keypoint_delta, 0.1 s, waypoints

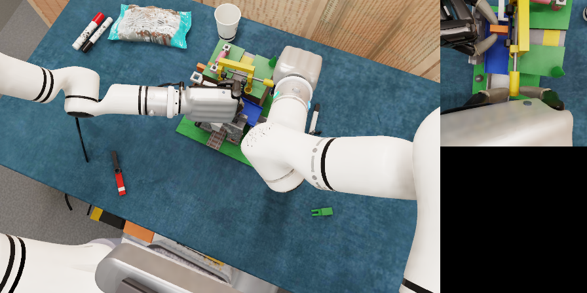R 124 565 317, -25 97 7, 34 2 94, 13, tips -4 79 123, -2 117 129, -9 86 77, -27 86 72, -46 90 69. L 23 598 321, 39 53 75, 90 -3 -44, 10, tips -2 79 131, 0 115 139, 10 86 85, 28 87 81, 46 93 78. Camera 767, 0 95 30, 100 0 0

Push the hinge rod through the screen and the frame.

R499501499504500512496500488t500499500i500499500m500500500 L499500502490500504508500495t500499500i500499500l500500500
